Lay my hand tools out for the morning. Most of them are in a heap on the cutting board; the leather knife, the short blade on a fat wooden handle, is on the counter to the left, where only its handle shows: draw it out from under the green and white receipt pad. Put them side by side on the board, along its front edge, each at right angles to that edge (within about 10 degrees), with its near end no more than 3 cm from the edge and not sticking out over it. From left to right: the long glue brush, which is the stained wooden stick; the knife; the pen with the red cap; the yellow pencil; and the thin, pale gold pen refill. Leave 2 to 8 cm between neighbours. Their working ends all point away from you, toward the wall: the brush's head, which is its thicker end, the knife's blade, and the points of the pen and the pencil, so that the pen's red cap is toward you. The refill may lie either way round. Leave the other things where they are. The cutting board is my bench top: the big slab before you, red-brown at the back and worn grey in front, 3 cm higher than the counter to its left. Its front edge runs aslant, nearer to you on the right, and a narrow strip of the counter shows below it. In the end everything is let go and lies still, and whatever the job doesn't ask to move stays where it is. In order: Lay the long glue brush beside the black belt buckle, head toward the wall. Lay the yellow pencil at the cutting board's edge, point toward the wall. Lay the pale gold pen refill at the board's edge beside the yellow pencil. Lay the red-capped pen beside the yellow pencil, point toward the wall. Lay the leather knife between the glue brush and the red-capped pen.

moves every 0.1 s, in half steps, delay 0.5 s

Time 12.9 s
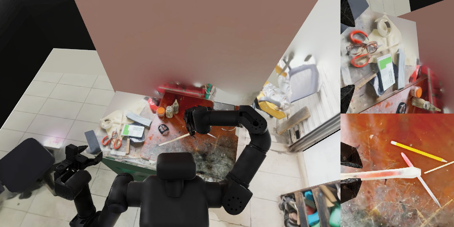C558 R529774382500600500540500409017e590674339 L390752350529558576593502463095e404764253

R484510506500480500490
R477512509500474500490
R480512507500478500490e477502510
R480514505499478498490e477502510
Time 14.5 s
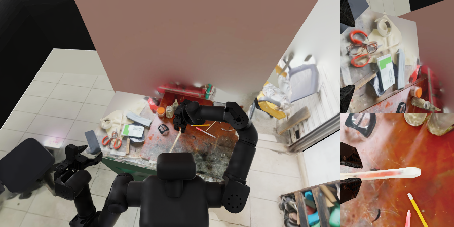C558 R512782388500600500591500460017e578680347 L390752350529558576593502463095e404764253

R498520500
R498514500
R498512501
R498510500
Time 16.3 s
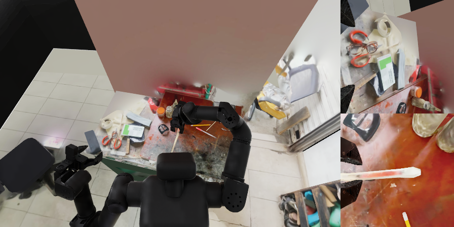C558 R508789389500600500596500472028e572683349 L390752350529558576593502463095e404764253

R499492498500500500495
R498496500
hold
hold
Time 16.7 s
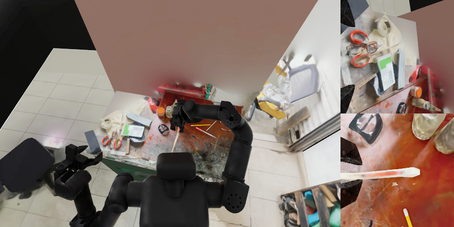C558 R508783389500600500596500472028e573680348 L390752350529558576593502463095e404764253

hold
hold
hold
hold
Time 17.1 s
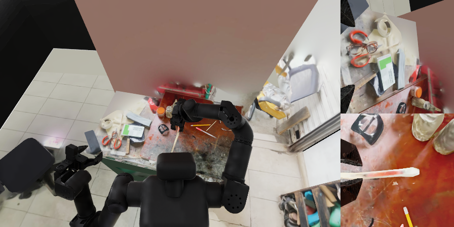C558 R508782389500600500596500472024e573679348 L390752350529558576593502463095e404764253

hold
R503500505500506500500e500498500
R511500515499522504500e505496497
R525504529499542506500e512494495
R549506544497558505500e518490492
R569508551497570505500e521488489
R592508559500578502500e526486488
R612508554500582498500e526484486
R624510540499580496500e526486486
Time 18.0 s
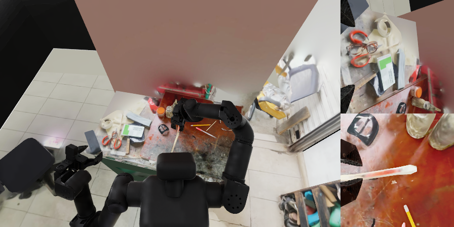C558 R509781391497600500592502461024e574678347 L390752350529558576593502463095e404764253

R628510525498574493500e524486486
R617508512498564491500e522488487
R593504501498548491500e517492490
R556502498499528496500e510494494
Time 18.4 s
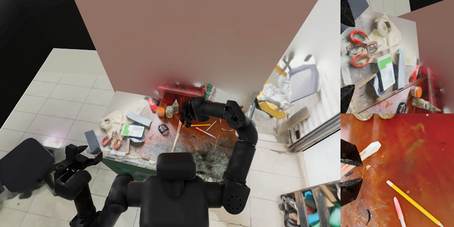C558 R524783402494600500559504419024e578676345 L390752350529558576593502463095e404764253

R523502500500510498500e503498497
R508500500
hold
hold
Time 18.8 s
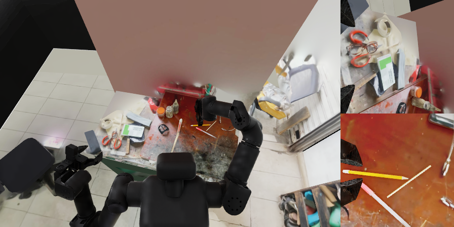C558 R548785406498600500512500401024e582673343 L390752350529558576593502463095e404764253

hold
hold
hold
hold
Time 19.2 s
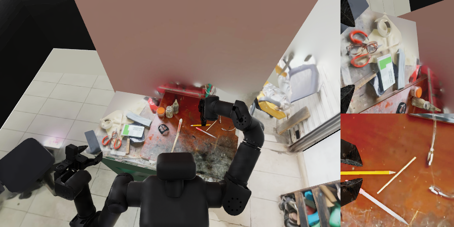C558 R552785406500600500504500400024e583673342 L390752350529558576593502463095e404764253

R500512500
R500524500
R501532496
R500524498
R498516500
R498512501
R498508500
R498504500
hold
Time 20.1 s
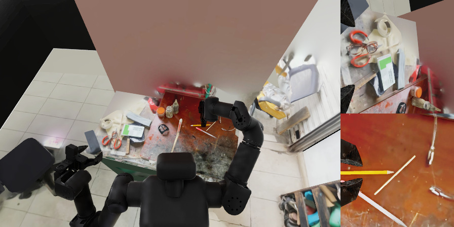C558 R553789405500600500503500400024e583675343 L390752350529558576593502463095e404764253

hold
R498502500500498500477
R498502500500498500477
R500502500498500500485
